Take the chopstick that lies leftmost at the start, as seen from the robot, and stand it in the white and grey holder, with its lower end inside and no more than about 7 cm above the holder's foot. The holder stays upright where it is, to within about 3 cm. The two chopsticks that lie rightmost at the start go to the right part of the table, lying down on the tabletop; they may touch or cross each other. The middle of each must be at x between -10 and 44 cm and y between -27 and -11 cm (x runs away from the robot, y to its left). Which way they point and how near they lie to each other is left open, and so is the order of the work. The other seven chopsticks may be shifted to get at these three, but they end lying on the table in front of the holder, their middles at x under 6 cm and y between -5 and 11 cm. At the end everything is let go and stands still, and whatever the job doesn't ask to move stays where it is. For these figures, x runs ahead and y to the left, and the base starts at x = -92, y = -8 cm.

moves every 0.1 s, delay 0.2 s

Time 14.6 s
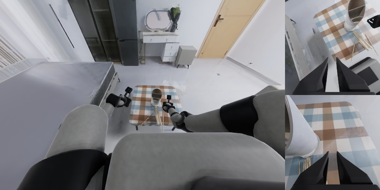C546 R566685389513567573598501482022e554591293 L471637360523579556587509451022e436597255

R493513504 L506512495498502499500e492510503
R493507490 L510518493498504499500
R491501478 L513527489498507500500
R495495468e446565412 L512531486496507500500
R502491469502502498500e430592378 L509530486496505500500
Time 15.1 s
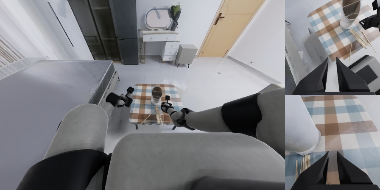C547 R563685383510569572599501485022e558586294 L480636356530580553582507444022e436593255

R503494468502502498500e423606361 L508520488497504499500e497501498
R503503469e428614360 L504506494e495506501
R500511471e431619365 L503498497e491511505
R500517467496501499500e428610381 L503495498e486516507
R520519461494505496500e437590405 L502499498e486523506
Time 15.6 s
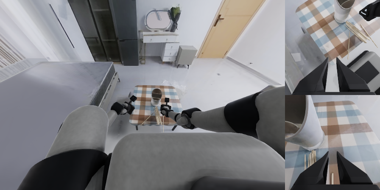C546 R556684384508564577599503487022e557592289 L480653353533581548579504439022e435596253

R544518460493509494500e461567430 L500503499e488522506
R540517466494508495500e484545454 L496506500e491517505
R511513483498503499500e499524480 L499503499e494511503
R494508497e507510496 L501497500e497504503
R499499503e510503500 L501494500e497500502
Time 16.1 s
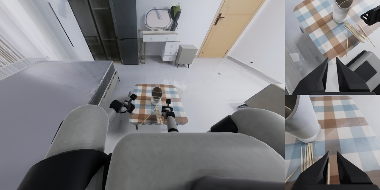C546 R562685373513568572598500482022e546608266 L482649353534582547578503438022e433594255

R503499502e511502501 L500494500e498499502
R502500501e510501501 L500496500e499499502
R497502486496500501500 L504507496499502500500
R496502485496500501500e504505487 L505508496e499500501
R498501493e508503493 L503507497e500501500
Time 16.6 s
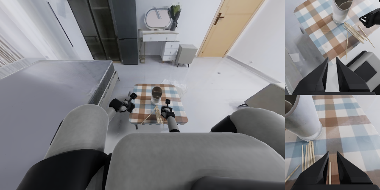C547 R563682372512569572599500484022e552608262 L484646352534581547578503438022e435593254

R497504482495500500500 L505512495499503500500
R496503483495500500500e504504487 L504511496e500501500
R495501478496500501500 L507516492497503499500
R492504468492500502500 L509520492498504499500
R494503476494500502500e505504483 L507517492498503500500e501502500
